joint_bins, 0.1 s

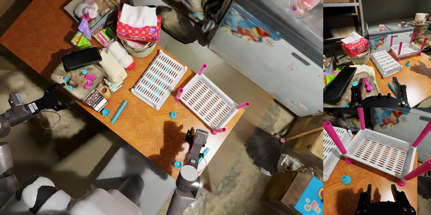R joints 1 3 -22 -115 4 67 -7, 467 -74 123, 70 20 -68, 30 -95 2, 48. L joints 50 16 -70 -123 -39 20 -65, 263 436 295, 89 -37 -25, -38 -92 0, 70. Camera 346 38 1150, 11 8 -99, 60 -80 0

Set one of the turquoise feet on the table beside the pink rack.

130 123 123 135 127 127 126 167 128 128 128 128 128 128 128 255
